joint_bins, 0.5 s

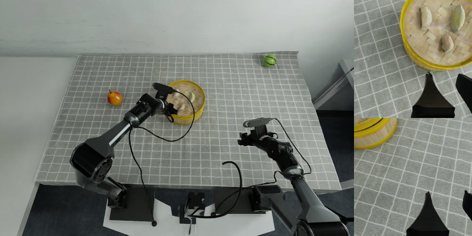R joints 3 55 -28 16 30 -23, 244 -254 131, 59 17 -79, 27 -96 -1, 45. L joints -32 89 -70 9 45 -16, 350 106 169, 46 -17 -87, -36 -93 0, 36. Camera -114 32 942, 47 2 -88, 3 -100 -1

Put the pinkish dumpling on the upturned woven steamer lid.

128 128 128 128 128 128 114 136 109 148 119 118 146 94
